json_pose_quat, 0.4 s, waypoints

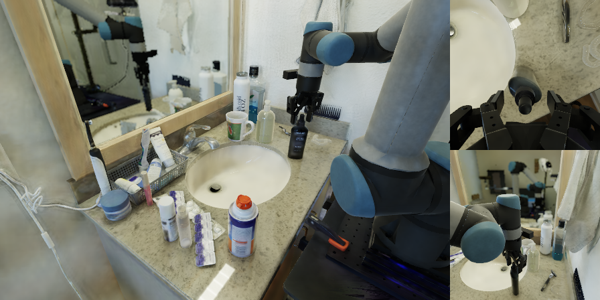R 359 -249 157, 0 -1 -100, -51 -86 0, 58. Camera 142 537 490, 49 -71 -51, -82 -57 0
{"arm": {"position": [0.359, -0.249, 0.157], "rotation": [0.003, 0.965, -0.262, 0.002], "gripper": 0.058}}

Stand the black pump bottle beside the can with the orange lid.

{"arm": {"position": [0.358, -0.249, 0.156], "rotation": [0.002, 0.965, -0.262, 0.001], "gripper": 0.054}}
